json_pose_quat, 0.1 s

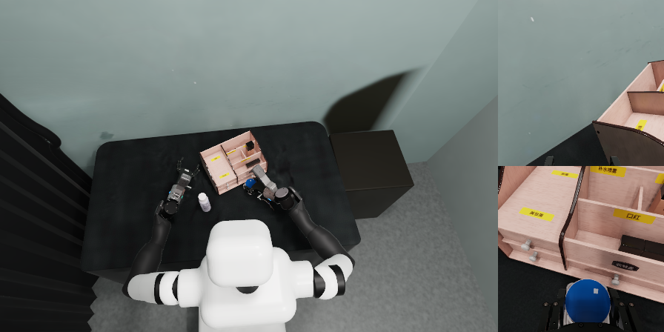R 503 -29 56, 58 54 -61, 68 -74 0, 53. L 590 258 125, 95 -28 -9, -30 -87 -39, 72. Camera -105 -3 1369, 47 -1 -88, -4 -100 0
{"right": {"position": [0.503, -0.029, 0.056], "rotation": [0.160, -0.836, -0.327, -0.412], "gripper": 0.053}, "left": {"position": [0.590, 0.258, 0.125], "rotation": [0.038, -0.696, 0.249, -0.673], "gripper": 0.072}}

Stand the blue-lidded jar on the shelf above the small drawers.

{"right": {"position": [0.498, -0.030, 0.066], "rotation": [0.160, -0.836, -0.327, -0.410], "gripper": 0.012}, "left": {"position": [0.579, 0.261, 0.127], "rotation": [0.033, -0.701, 0.247, -0.668]}}
